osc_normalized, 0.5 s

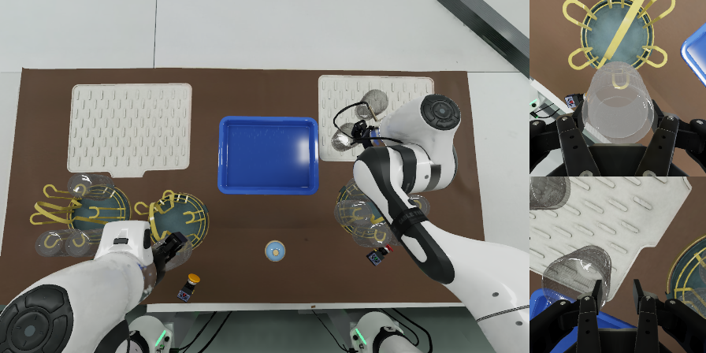R 619 -299 101, 5 3 -100, -90 -43 -6, 40. L 340 208 262, 1 0 -100, 71 -71 0, 69. Camera 449 -1 856, 12 -2 -99, -1 -100 2

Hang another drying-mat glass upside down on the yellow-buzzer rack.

[0.001, 0.000, -0.043, 0.000, 0.000, 0.000, 0.08, 0.004, 0.001, -0.300, -0.011, 0.005, -0.003, 0.36]
